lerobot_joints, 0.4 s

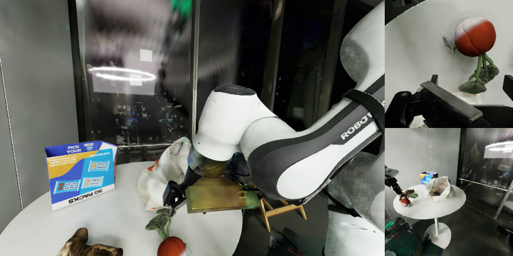R joints 21 -34 23 -168 -9 151 75, 314 224 150, 38 -4 -92, 40 91 13, 87. Camera 27 476 436, 74 -66 -14, -66 -75 4
{"j1.pos": 21.1, "j2.pos": -34.3, "j3.pos": 23.3, "j4.pos": -167.8, "j5.pos": -9.3, "j6.pos": 151.2, "j7.pos": 75.3, "grip.pos": 100}

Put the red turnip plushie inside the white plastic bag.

{"j1.pos": 18.7, "j2.pos": -32.4, "j3.pos": 29.9, "j4.pos": -169.4, "j5.pos": -6.4, "j6.pos": 156.3, "j7.pos": 90.5, "grip.pos": 100}
